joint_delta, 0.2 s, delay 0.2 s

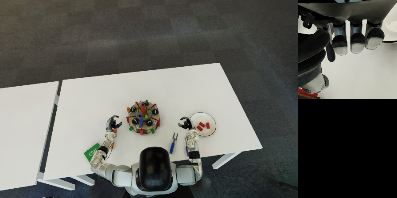R joints -7 -26 -2 -2 -16 30 18, 367 -189 82, 41 74 -53, -84 53 9, 30, tips -13 -75 136, -14 -118 134, 2 -82 86, 16 -84 82, 28 -86 76. L joints -26 55 -54 26 -39 -9 24, 395 218 81, 57 -77 -30, 82 56 13, 38, tips 14 72 137, 12 123 135, 17 82 84, 30 83 78, 44 87 71. Camera -136 10 1121, 56 0 -83, -2 -100 -2

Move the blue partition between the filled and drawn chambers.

R500500500500500500500503t500499500i500501500m500500500r500500500 L506535469586647328482498t500500500i500500500r500500500
